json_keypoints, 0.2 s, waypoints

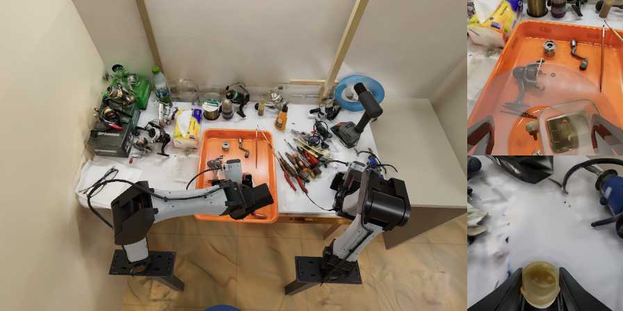R 354 -432 15, 80 -31 -52, -35 -94 1, 30. L 256 26 154, 82 17 -55, 20 -98 -1, 81. Camera -155 0 960, 53 2 -85, 3 -100 0
{"right": {"points": [258.3, -395.4, 77.7, 362.9, -408.9, 15.2, 345.2, -455.6, 15.6]}, "left": {"points": [158.3, 4.9, 220.1, 266.5, -24.0, 153.6, 246.1, 75.1, 154.4]}}

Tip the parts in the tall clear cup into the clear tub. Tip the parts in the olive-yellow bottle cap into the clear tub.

{"right": {"points": [256.9, -396.5, 77.2, 361.2, -412.0, 15.9, 345.5, -453.6, 15.7]}, "left": {"points": [158.1, 5.6, 220.0, 265.5, -20.6, 152.9, 246.4, 73.8, 154.5]}}
